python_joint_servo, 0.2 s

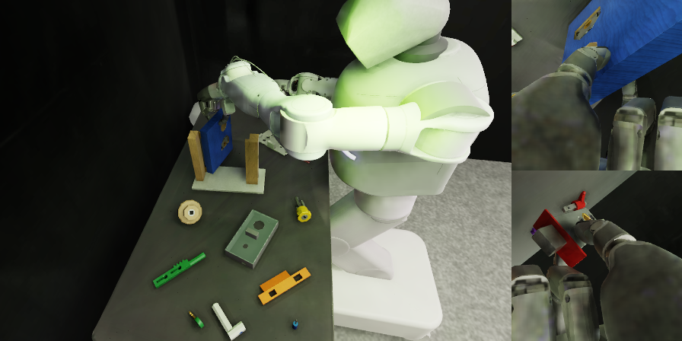R joints -18 -21 106 114 -115 0 -31, 399 -404 95, 66 20 -73, -29 96 0, 17, tips -48 -79 196, -46 -103 196, -29 -73 101, -9 -76 96, 11 -84 87. L joints 98 -4 -10 63 -91 34 -23, 549 -110 203, 14 13 -98, 93 -37 8, 26, tips -44 79 195, -45 115 195, -23 80 98, -2 81 92, 15 86 84. Camera 364 727 826, 4 -70 -72, -100 -5 0
right.servo_j([-0.306, -0.375, 1.845, 1.983, -2.009, -0.007, -0.534])
right.gripper.move(0.017)
right.move_thumb(-0.048, -0.079, 0.196)
right.move_index(-0.046, -0.103, 0.196)
right.move_middle(-0.029, -0.073, 0.101)
right.move_ring(-0.009, -0.076, 0.096)
right.move_little(0.011, -0.084, 0.087)
left.servo_j([1.703, -0.062, -0.166, 1.106, -1.594, 0.590, -0.408])
left.gripper.move(0.026)
left.move_thumb(-0.044, 0.079, 0.195)
left.move_index(-0.045, 0.115, 0.195)
left.move_middle(-0.023, 0.080, 0.098)
left.move_ring(-0.002, 0.081, 0.092)
left.move_little(0.015, 0.086, 0.084)

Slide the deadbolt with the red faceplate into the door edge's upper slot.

right.servo_j([-0.297, -0.392, 1.844, 1.988, -1.990, 0.028, -0.501])
right.gripper.move(0.000)
right.move_thumb(-0.048, -0.078, 0.196)
left.gripper.move(0.000)
